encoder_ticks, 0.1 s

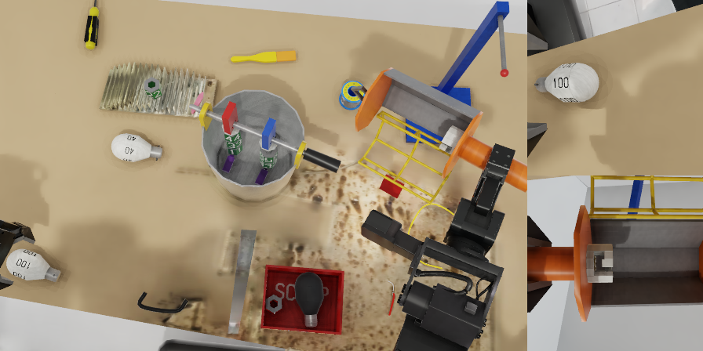R joints 4 -42 36 -139 118 62 57, 411 -283 360, 94 -35 -3, 9 17 98, 30. L joints -81 102 -113 -120 169 -2 57, 246 434 97, -2 -11 -99, 96 -30 2, 69. Camera 159 1 1087, 27 3 -96, 10 -99 0
2093,1574,2456,466,3390,2749,2700,30,1124,3210,761,678,3976,2027,2699,69

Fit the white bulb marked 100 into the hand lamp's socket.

2093,1574,2456,466,3390,2749,2700,0,1124,3211,759,706,4001,2029,2699,70
